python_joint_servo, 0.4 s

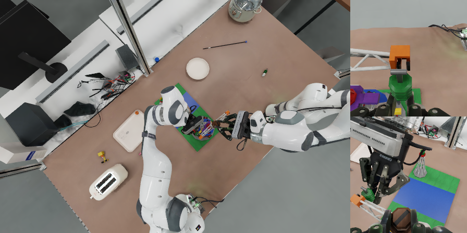R joints 24 -21 38 -126 -20 143 50, 301 -4 438, 58 30 -75, 47 -88 1, 26. L joints -5 37 -49 -77 -6 73 129, 342 105 316, -72 3 -70, 5 100 0, 14. Camera 409 205 1181, 10 -9 -99, -68 -74 0
right.servo_j([0.412, -0.374, 0.670, -2.206, -0.353, 2.494, 0.875])
right.gripper.move(0.026)
left.servo_j([-0.091, 0.640, -0.849, -1.338, -0.101, 1.267, 2.252])
left.gripper.move(0.014)

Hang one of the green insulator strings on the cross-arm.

right.gripper.move(0.000)
left.servo_j([-0.065, 0.598, -0.852, -1.407, -0.115, 1.305, 2.262])
left.gripper.move(0.000)
